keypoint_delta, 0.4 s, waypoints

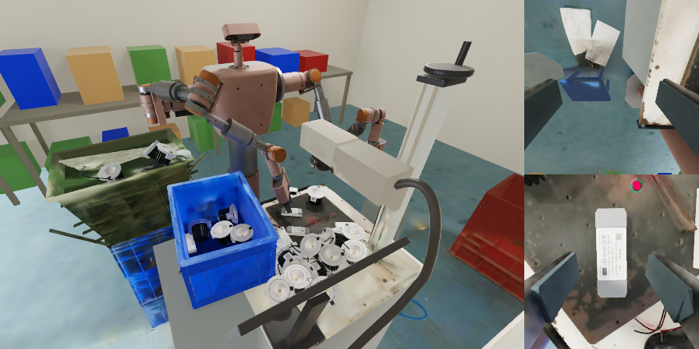R 120 748 851, 34 94 -3, -12 1 -99, 58. L 476 670 991, 0 100 2, -87 1 -50, 78. Camera 797, 0 56 83, 100 0 0

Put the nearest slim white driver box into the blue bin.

R509527497500501496502500504 L500500500500500500500500500
